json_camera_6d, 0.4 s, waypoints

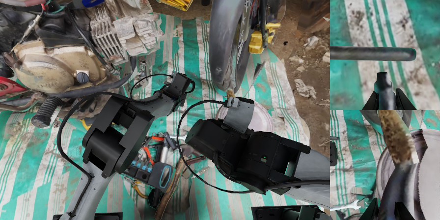R 173 39 472, 22 -34 92, 96 21 -15, 17. L 44 -76 760, 10 -23 97, 97 25 -4, 18. Camera 715, 1 -39 -92
{"right": {"position": [0.173, 0.039, 0.472], "rotation": [0.145, -0.917, -0.370, 0.965, 0.214, -0.153], "gripper": 0.017}, "left": {"position": [0.044, -0.076, 0.760], "rotation": [0.230, -0.940, -0.253, 0.968, 0.248, -0.044], "gripper": 0.018}}

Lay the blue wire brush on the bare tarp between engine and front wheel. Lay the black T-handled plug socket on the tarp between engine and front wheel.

{"right": {"position": [0.173, 0.036, 0.470], "rotation": [0.152, -0.910, -0.387, 0.962, 0.225, -0.152], "gripper": 0.000}, "left": {"position": [0.029, -0.171, 0.773], "rotation": [0.065, -0.937, -0.344, 0.998, 0.063, 0.017], "gripper": 0.001}}
